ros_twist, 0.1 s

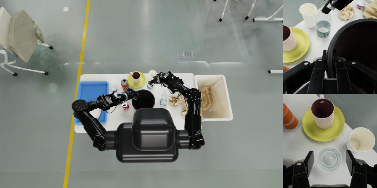R 498 -63 210, 34 38 -86, 74 -67 0, 57. L 377 60 233, 42 -61 -67, -76 -64 11, 15. Camera 11 32 1375, 29 0 -96, -1 -100 0

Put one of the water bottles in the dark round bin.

right_twist: {linear: {x: 0.000, y: -0.001, z: 0.013}, angular: {x: 0.00, y: 0.00, z: 0.00}}
right_gripper: {position: 0.015}
left_twist: {linear: {x: 0.000, y: 0.000, z: 0.000}, angular: {x: 0.00, y: 0.00, z: 0.00}}
left_gripper: {position: 0.000}
